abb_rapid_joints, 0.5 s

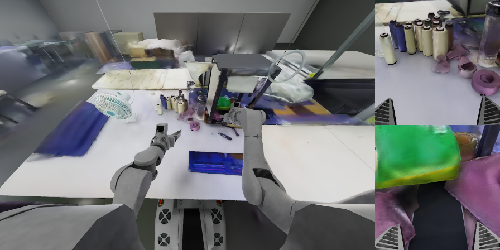R joints -41 3 6 -109 1 -72 -7, 656 -293 82, 70 -12 -70, -17 -99 0, 96. L joints 86 1 16 -152 6 58 6, 459 125 157, 84 -9 -53, -11 -99 0, 112. Base. Head 0 48. Camera 50 25 674, 66 0 -75, 0 -100 0
T_ROB_R: MoveAbsJ [-41.2,2.5,5.9,-109.0,1.5,-71.8,-6.8], vmax, fine, tool0;
T_ROB_R: g_MoveTo 96.4;
T_ROB_L: MoveAbsJ [86.4,1.2,16.1,-152.0,6.0,58.0,5.8], vmax, fine, tool0;
T_ROB_L: g_MoveTo 112.0;
Set_base [0.0,0.0,0.0];
Set_head [0.0,48.3];

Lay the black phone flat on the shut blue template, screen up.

T_ROB_R: MoveAbsJ [-39.7,2.6,6.0,-106.9,1.5,-72.0,-7.1], vmax, fine, tool0;
T_ROB_R: g_MoveTo 98.2;
T_ROB_L: g_MoveTo 111.9;
